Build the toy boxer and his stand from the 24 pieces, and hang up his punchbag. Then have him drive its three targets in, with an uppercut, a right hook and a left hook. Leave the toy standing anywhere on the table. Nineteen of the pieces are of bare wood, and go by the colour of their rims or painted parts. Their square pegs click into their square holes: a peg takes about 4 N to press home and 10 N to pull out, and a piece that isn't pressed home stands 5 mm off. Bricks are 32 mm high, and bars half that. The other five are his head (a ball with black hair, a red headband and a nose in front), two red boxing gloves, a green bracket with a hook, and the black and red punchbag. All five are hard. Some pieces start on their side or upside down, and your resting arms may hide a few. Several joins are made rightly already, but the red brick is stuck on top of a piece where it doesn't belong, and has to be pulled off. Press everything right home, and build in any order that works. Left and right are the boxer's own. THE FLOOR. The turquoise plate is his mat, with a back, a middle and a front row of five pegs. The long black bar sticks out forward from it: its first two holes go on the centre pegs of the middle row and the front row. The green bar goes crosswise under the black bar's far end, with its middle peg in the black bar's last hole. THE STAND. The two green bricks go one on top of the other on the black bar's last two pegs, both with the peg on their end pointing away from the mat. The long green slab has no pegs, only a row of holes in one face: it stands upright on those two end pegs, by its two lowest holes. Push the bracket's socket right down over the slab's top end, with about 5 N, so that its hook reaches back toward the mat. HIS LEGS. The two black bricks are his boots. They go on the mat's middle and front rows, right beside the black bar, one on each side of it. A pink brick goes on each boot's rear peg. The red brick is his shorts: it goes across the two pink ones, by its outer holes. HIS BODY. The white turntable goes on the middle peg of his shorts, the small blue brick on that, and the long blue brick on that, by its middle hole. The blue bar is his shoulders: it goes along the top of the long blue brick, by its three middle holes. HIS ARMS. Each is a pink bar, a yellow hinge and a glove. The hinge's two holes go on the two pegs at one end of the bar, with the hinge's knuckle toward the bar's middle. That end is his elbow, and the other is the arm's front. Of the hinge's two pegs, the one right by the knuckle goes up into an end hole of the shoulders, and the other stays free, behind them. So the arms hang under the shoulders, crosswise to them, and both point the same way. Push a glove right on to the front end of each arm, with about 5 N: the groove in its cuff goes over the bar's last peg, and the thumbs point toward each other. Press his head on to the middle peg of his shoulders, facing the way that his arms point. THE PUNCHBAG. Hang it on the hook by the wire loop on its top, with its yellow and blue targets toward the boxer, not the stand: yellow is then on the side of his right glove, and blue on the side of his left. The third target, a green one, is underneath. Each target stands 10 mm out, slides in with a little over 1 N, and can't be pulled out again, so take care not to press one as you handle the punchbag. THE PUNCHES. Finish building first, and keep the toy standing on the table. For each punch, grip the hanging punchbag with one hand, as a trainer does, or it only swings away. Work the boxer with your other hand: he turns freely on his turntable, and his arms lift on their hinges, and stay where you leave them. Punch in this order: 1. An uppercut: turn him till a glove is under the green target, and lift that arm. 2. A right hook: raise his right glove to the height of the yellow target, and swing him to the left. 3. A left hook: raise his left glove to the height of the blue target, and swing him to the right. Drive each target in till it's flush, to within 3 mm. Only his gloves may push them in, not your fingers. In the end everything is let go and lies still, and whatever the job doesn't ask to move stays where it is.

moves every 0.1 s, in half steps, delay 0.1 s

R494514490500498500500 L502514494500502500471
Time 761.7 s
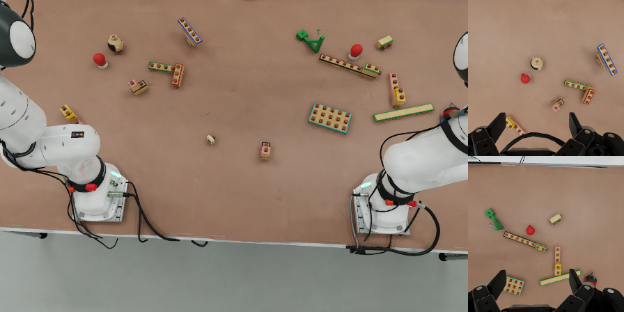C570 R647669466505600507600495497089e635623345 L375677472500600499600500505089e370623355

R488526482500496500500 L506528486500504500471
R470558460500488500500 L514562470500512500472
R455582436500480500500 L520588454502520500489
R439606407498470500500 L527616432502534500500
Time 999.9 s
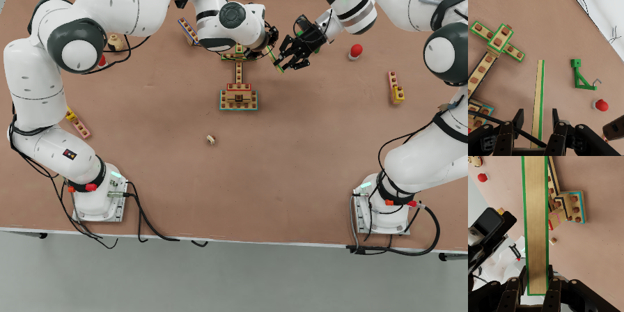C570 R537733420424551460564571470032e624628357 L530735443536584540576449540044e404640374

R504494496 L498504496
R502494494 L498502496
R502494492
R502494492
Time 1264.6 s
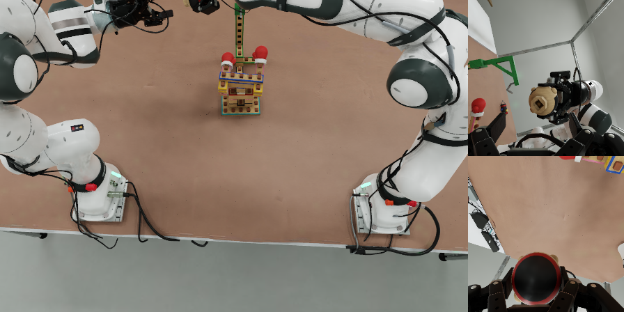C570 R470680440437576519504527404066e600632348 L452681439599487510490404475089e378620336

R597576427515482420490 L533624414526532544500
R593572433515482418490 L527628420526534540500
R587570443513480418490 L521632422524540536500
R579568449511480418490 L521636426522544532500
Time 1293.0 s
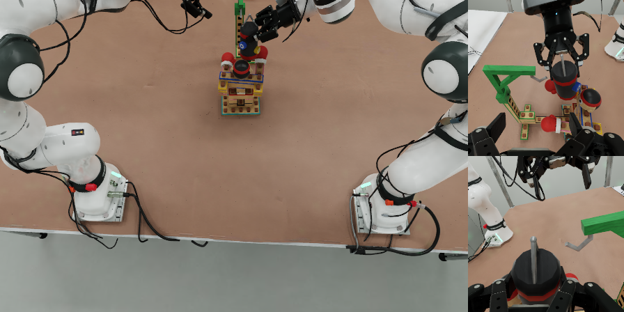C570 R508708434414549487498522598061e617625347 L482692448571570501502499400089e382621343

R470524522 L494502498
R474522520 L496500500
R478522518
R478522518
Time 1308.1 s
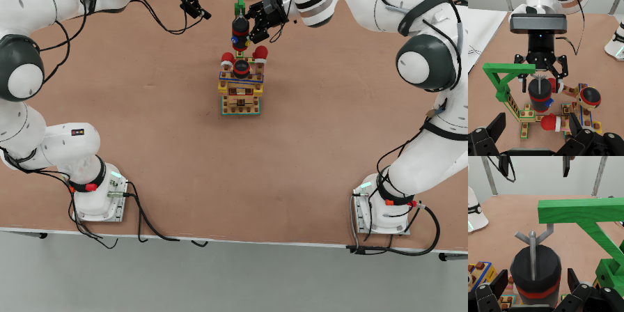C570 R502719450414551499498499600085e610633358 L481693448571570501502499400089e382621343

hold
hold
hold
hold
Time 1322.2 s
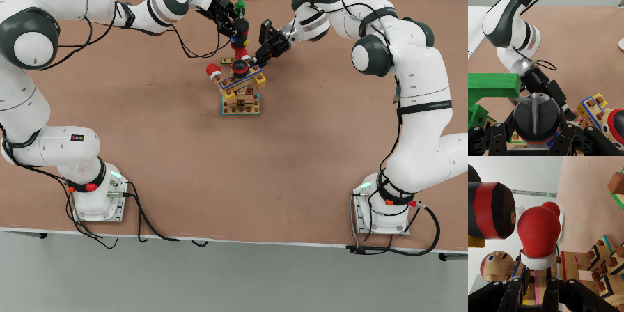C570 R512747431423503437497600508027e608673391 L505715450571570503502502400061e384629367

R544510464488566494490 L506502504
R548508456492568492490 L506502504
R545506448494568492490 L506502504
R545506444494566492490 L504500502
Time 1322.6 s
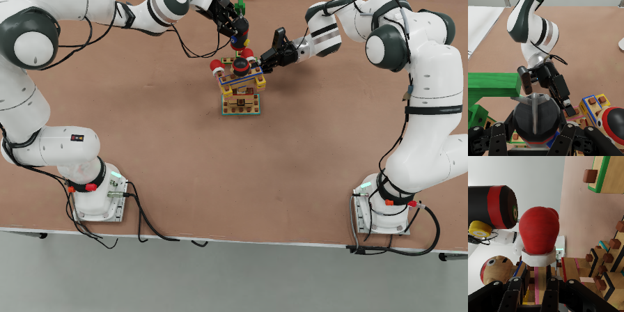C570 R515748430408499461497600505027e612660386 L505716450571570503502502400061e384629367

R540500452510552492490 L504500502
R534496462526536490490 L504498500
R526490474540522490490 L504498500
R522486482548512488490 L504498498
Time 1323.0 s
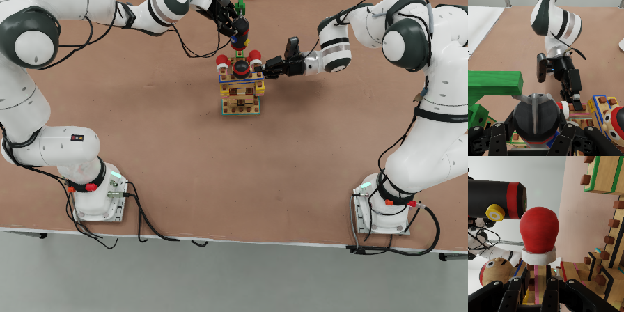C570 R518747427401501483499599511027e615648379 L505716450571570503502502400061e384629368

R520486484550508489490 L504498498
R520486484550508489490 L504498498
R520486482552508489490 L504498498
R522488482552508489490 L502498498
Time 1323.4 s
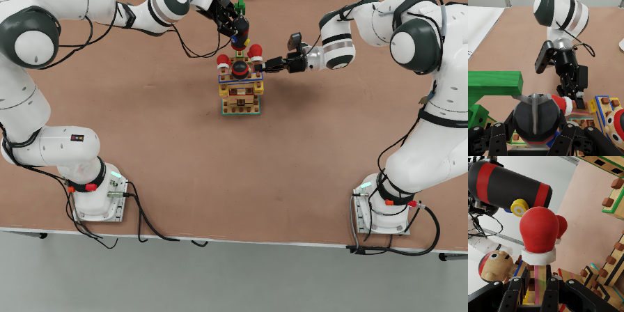C570 R518744428401508487502592538027e615642373 L505716450571570503502502400061e384629368

R520488482550504489490
R518490484546500490490
R514498490532488492490
R508506496518478494490
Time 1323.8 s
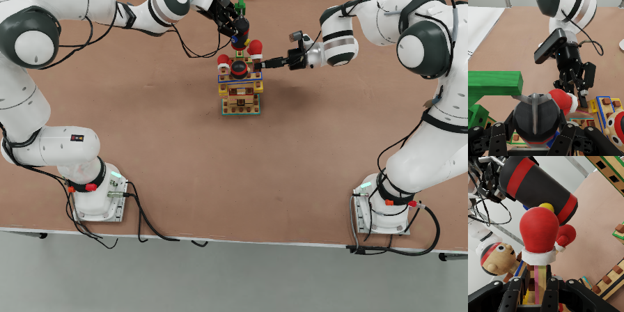C570 R518739428402514490504576565027e616637367 L506716450571570503502502400061e384629368

R506512502506470494490
R502516506500468496490
R500518510492470498490
R500520510490474498490
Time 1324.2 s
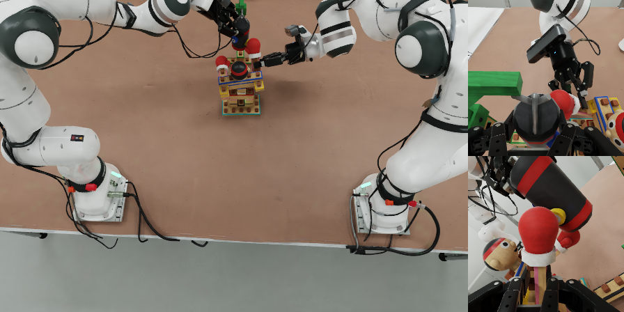C570 R517738428404518478497569572027e615638369 L506716450571570503502502400061e384629368

R500520508488478498490
R502518508488482498490
R500518508488486496490
R500516506490488496490
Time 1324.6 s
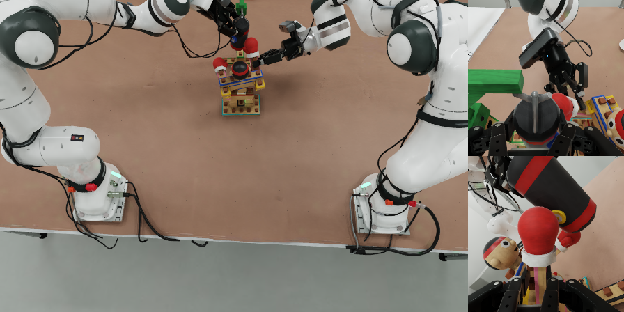C570 R516739429407518467488569571027e614643373 L506716450571570503502502400061e384629368

R502516506490492496490
R502514504490494496490
R502514504490496496490
R504514502490498496490
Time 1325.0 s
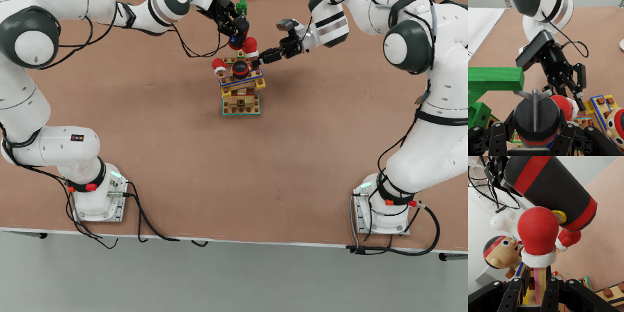C570 R515739429409518463485569570027e613645375 L506716450571570503502503400061e384629368

R504514502490498496490
R504514502492500496490
R504514502492500496490
R504512500
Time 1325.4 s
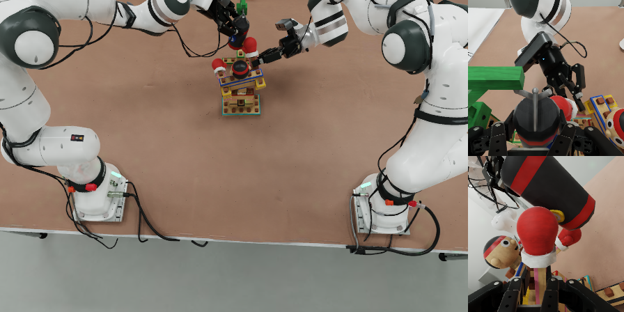C570 R515739430409517462485571568027e613646376 L506715450571570503502503400061e384629368

R504510500 L500500496
R502508498
R502506498
R502506498
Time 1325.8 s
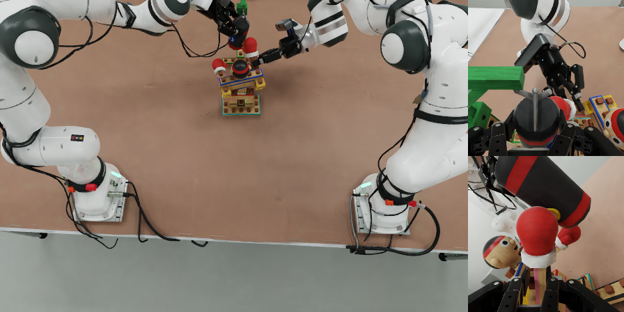C570 R515740430409517462485573566027e613646377 L506715450571570503502503400061e384629368

R502506498
R502506498
R502506498
R502506498
R502506498
R502504498
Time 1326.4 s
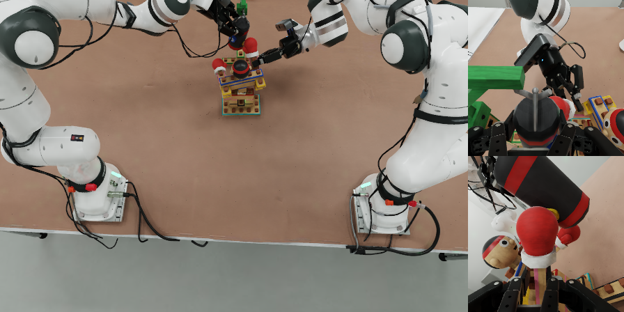C570 R516740430409517461486573566027e613646377 L506715450571570503502502400061e384629368

R500504498
R500504498
R504504496502506500490
R508504494502512500490
R512504490502520500490
R516502486502528500490
R518500484504532500490
R518500482506532500490
R514500482506524500490
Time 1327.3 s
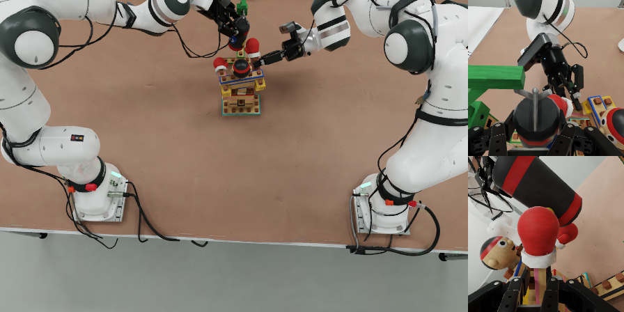C570 R517741430406517469492575566027e614644375 L506716450571570503502501400061e384629368

R510498486508516500490
R508498488506512500490
R506500492506508500490
R506500492506508502490
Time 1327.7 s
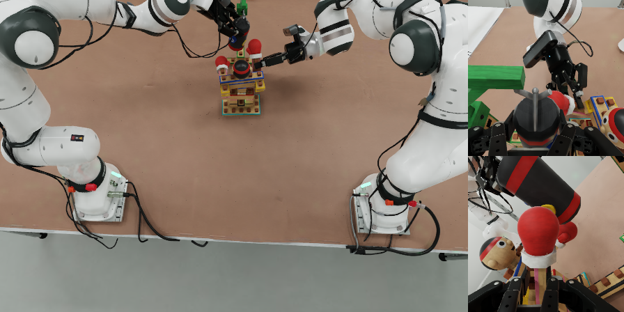C570 R518741429405517474496575566027e614641372 L506716450571570503502502400061e384629368

R506500492506508502490
R506500492506508502490
R506500492506508502490
R506498492506508502490
R506498492506508502490
R506498492506508502490
R506498492506508502490
R504500494504504500490 L500502502
R502500498502502500490 L500500500
R502500498502502500522 L500500500500500500524
R502500498502502500522 L500500500500500500524
R502500498502502500522 L500500500500500500524
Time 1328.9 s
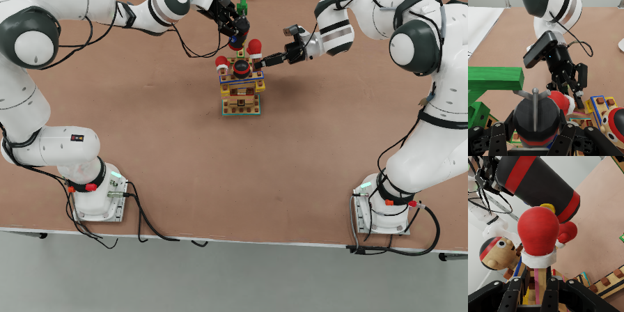C570 R518741429405517475496575566030e614641372 L506715450571570503502502400065e384629367

R500496496502502502516 L500500500500500500516
R500488492
R500486492
R500486494
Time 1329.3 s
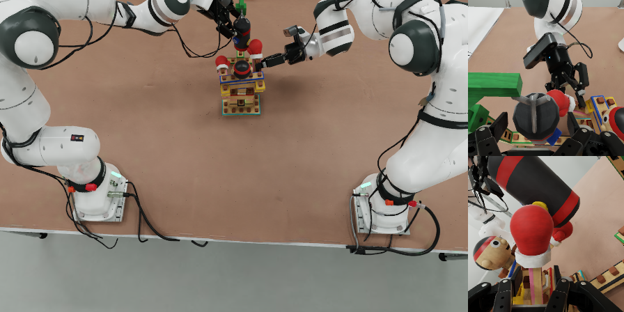C570 R518742429405519475498574567049e614641372 L506715450571570503502502400085e384629367

R502486496
R502484498
R504486500
R504486500
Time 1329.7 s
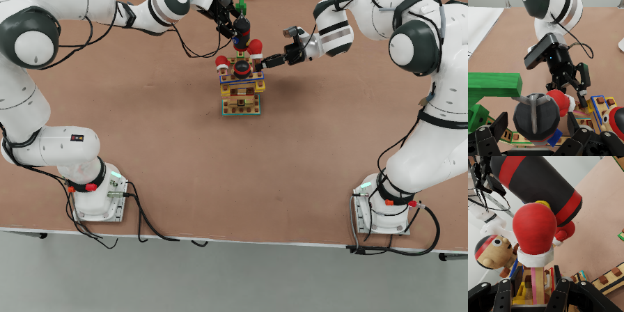C570 R518742428405519475497574567049e614641372 L506715450571570503502502400085e384629367

R502490502
R502492500
R500494500
hold
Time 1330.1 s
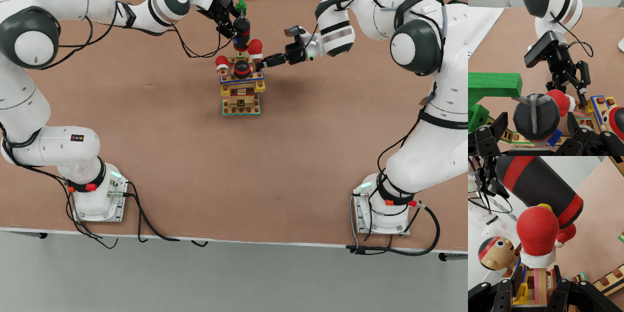C570 R518741428405517476496574567049e615641372 L506715450571570503502502400085e384629367

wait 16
R504502502 L496498500
R508502504 L492494500
R526498508 L480482500
R544496514 L466468498
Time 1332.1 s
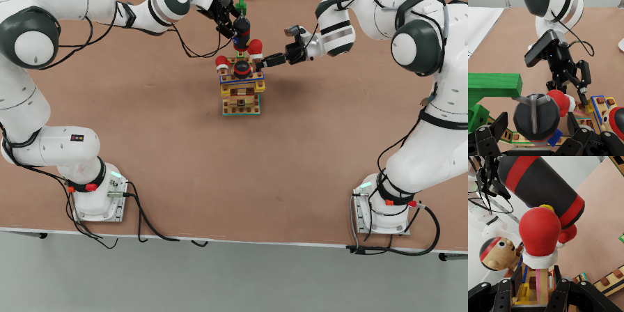C570 R518740429404517476496574567049e615640371 L506715450571570503502502400085e384629367

R582482529506500498539 L430448493496498498471
R614466537510498498539 L400430487490494494471
R597420549540496492538 L380466467470480480472
R567376555566494487526 L371510449450468471490
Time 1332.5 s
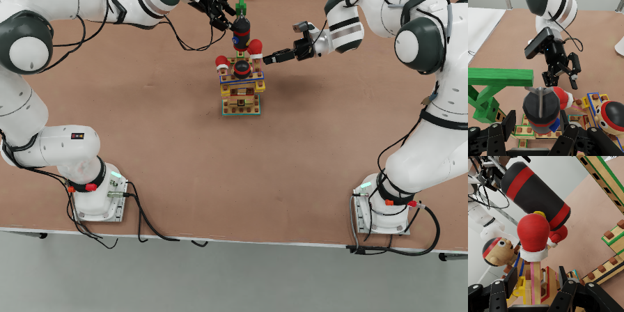C570 R528739435404519479499572570069e618639370 L498708450573569501503498400061e382626361

R513348550590490479512 L387560439434460463500
R472338542604488471500 L403588441424458461500
R440350535602486469500 L427590451416460459500
R420370531594484469500 L444584459412462455500
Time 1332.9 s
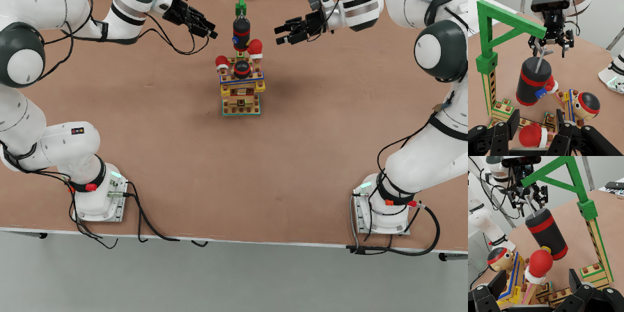C570 R532719446406533490503537593088e622630359 L481715442583555495519464409056e380623352

R424424521570486475500 L456578468408466455500
R432472519548488482500 L464578474402468453500
R454510514526490490500 L470582476398472453500
R472528514514492492500 L474586478396476453500
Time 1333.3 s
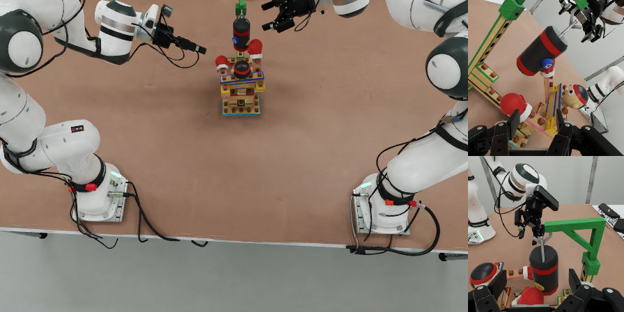C570 R520704448411545500502504600088e620625348 L473727434592539489522429433056e376624358

R484528516506492494500 L482596476402482455500
R488522518504494496500 L490602474406484457500
R488516516504494496500 L514580480428490465500
R490510514504494496500 L536556488448494473500
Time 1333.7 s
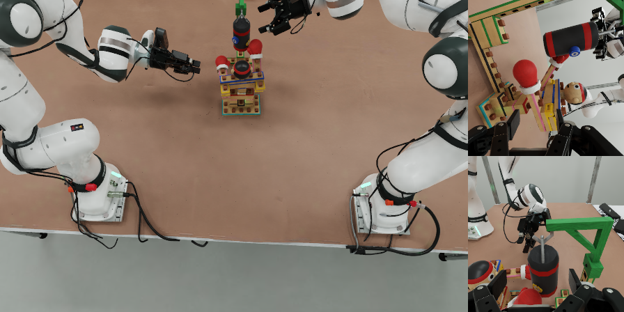C570 R517707448411546500500500600088e619626349 L467744427598513484510402482056e365636380

R492508512504494496500 L544522504470496480500
R492506512504496496500 L544500514484496488500
R492508510504496496500 L538488518492498492500
R492508510 L532486516496496496500
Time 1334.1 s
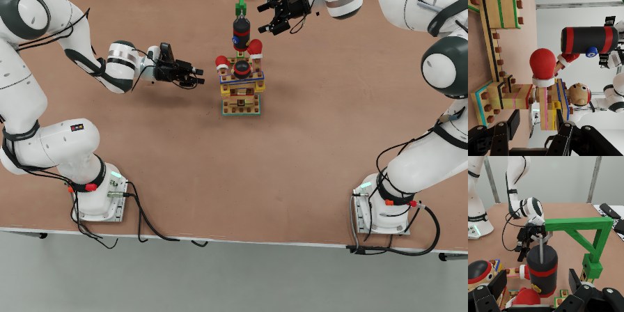C570 R517707449412547500500499600088e619626350 L470750424599502484501400498056e361646391

R494508508 L526488516496496496500
R496506504 L520490516496494496500
R500502502 L516492518496494496500
L516492518496494496500
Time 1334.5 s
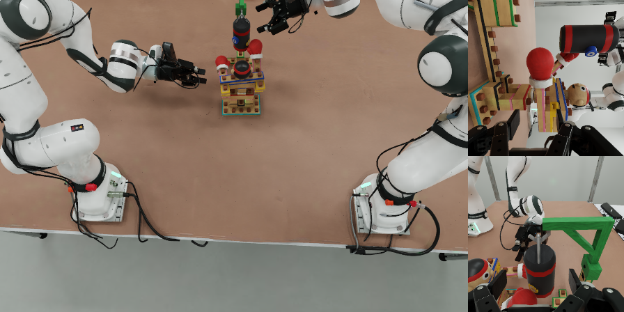C570 R516708450412548499498498600088e618627351 L472750423598501483501400498056e361646391

R502496498 L516492518496494496500
R502496498 L514494516496494498500
R502496498 L512498512
R502498496 L508502508
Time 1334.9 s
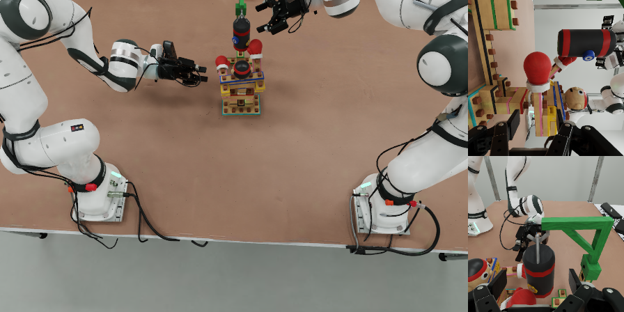C570 R516708450412548499498498600088e618627351 L473748425599500485500400499056e362646391

R502498496 L504506504
R502498496 L500506502
R502498496 L500506502
R502498496
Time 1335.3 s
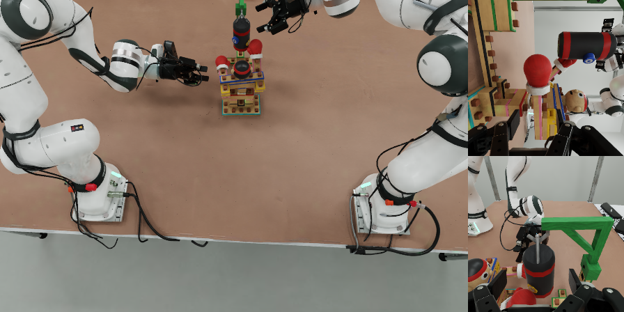C570 R516708450412548499498498600088e618627351 L474748426599500485500400500056e362647392

R502498496
R502498496
R502498496
R502498496
R502498496
R502498496
R502498496
R504500496
R502500498
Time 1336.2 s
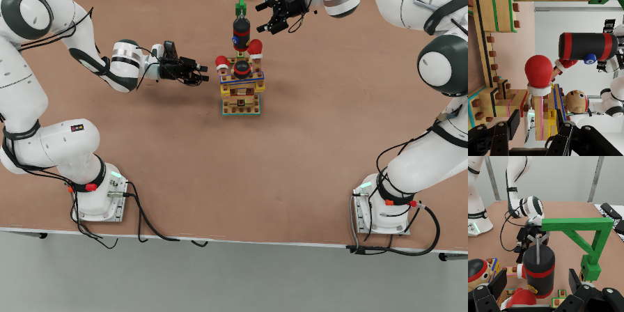C570 R516708450412548500498498600088e618627351 L474749426599500486500400500056e362647392

R502500498
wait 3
R494504502498500498500 L508498496
R486508502498498496500 L518496494
R470518502498498494500 L536496492
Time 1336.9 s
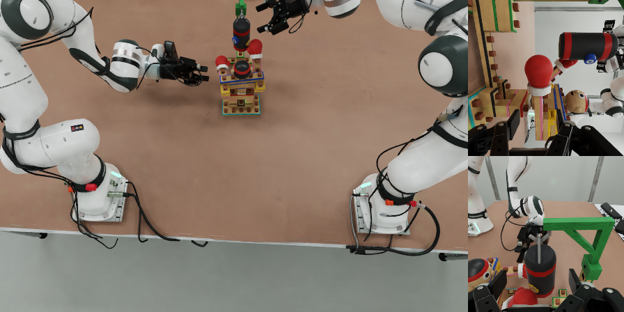C570 R516708449412548499498498600088e618627351 L474749426599500486500400500056e362647392

R456526504496500494500 L550496489
R442532507496500494500 L560500489
R436538511 L562502491
R440540517 L556504495
